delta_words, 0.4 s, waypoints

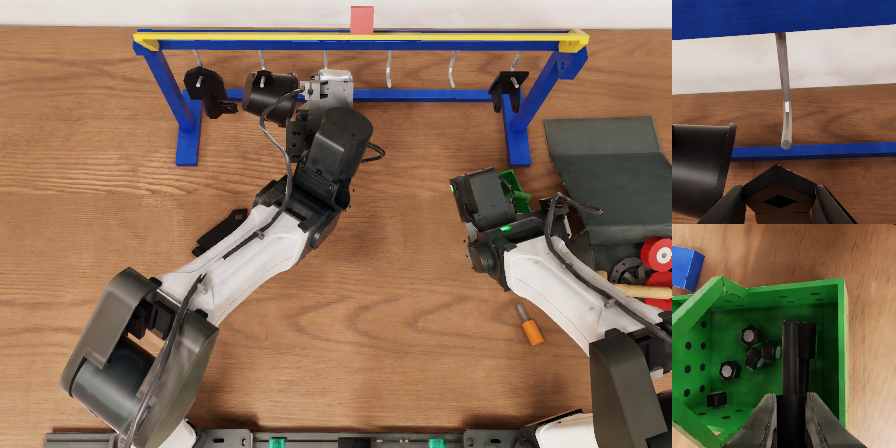R 264 829 287, 36 83 43, 29 34 -90, 15. L -15 698 426, -4 40 92, 100 7 1, 31. Camera 898, 0 94 34, 100 0 0

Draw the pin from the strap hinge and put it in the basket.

R right 7 up 2 away 6 tipaway 1 cw 1 tipright 1 close 15 L right 2 up 16 away 5 tipaway 2 tipright 1 close 31
